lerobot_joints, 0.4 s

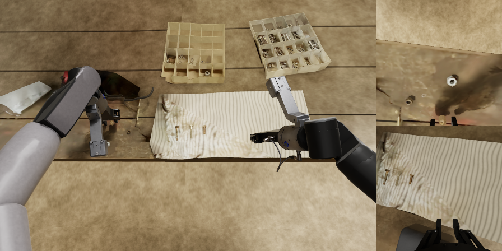R joints 70 58 -72 -99 127 52 -43, 505 -185 111, 40 28 -87, 24 -95 -20, 20. L joints -86 23 113 -35 34 -59 -37, 606 271 13, 17 2 -98, -15 99 0, 28. Camera 156 -7 858, 46 2 -89, 1 -100 -2
{"right_j1.pos": 70.1, "right_j2.pos": 58.5, "right_j3.pos": -71.7, "right_j4.pos": -99.4, "right_j5.pos": 127.0, "right_j6.pos": 52.0, "right_j7.pos": -43.3, "right_grip.pos": 28, "left_j1.pos": -86.5, "left_j2.pos": 22.8, "left_j3.pos": 112.7, "left_j4.pos": -35.0, "left_j5.pos": 34.5, "left_j6.pos": -58.5, "left_j7.pos": -36.7, "left_grip.pos": 39}

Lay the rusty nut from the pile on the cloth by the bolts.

{"right_j1.pos": 70.1, "right_j2.pos": 58.5, "right_j3.pos": -71.7, "right_j4.pos": -99.4, "right_j5.pos": 127.0, "right_j6.pos": 52.0, "right_j7.pos": -43.3, "right_grip.pos": 28, "left_j1.pos": -87.2, "left_j2.pos": 21.9, "left_j3.pos": 117.6, "left_j4.pos": -34.7, "left_j5.pos": 32.5, "left_j6.pos": -57.1, "left_j7.pos": -33.9, "left_grip.pos": 40}
